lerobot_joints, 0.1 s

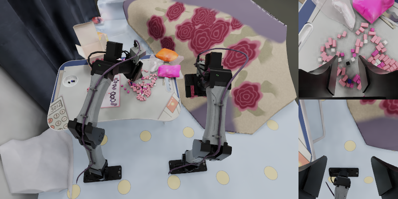R joints -12 86 110 -88 -6 -9, 274 -276 27, 45 1 -89, -2 -100 -2, 87. L joints -21 110 126 -59 29 24, 418 -7 42, 43 -69 -59, -85 -53 0, 40. Camera -116 -25 702, 49 -3 -87, -9 -100 -2
{"right_j1.pos": -12.0, "right_j2.pos": 85.9, "right_j3.pos": 109.7, "right_j4.pos": -87.6, "right_j5.pos": -6.1, "right_j6.pos": -9.2, "right_grip.pos": 100, "left_j1.pos": -21.2, "left_j2.pos": 109.6, "left_j3.pos": 126.2, "left_j4.pos": -58.8, "left_j5.pos": 29.1, "left_j6.pos": 24.0, "left_grip.pos": 46}

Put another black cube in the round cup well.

{"right_j1.pos": -12.0, "right_j2.pos": 85.9, "right_j3.pos": 109.7, "right_j4.pos": -87.6, "right_j5.pos": -6.1, "right_j6.pos": -9.2, "right_grip.pos": 100, "left_j1.pos": -21.2, "left_j2.pos": 109.5, "left_j3.pos": 125.9, "left_j4.pos": -59.2, "left_j5.pos": 29.0, "left_j6.pos": 24.4, "left_grip.pos": 43}
